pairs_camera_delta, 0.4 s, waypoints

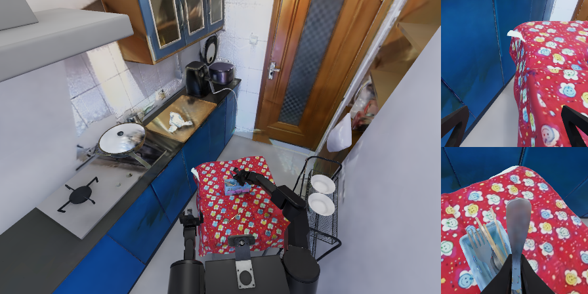R 102 220 1323, -62 11 78, 47 -74 48, 8. L -185 426 1206, -8 -38 92, 100 -7 5, 99. Camera 1253, -1 -70 -71

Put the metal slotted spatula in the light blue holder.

R: position x=-4 y=+20 z=+14 rotation rx=-1.2 ry=-0.2 rz=-0.3 grip=-8 | L: position x=+0 y=-3 z=-1 rotation rx=+0.1 ry=+0.0 rz=+0.0
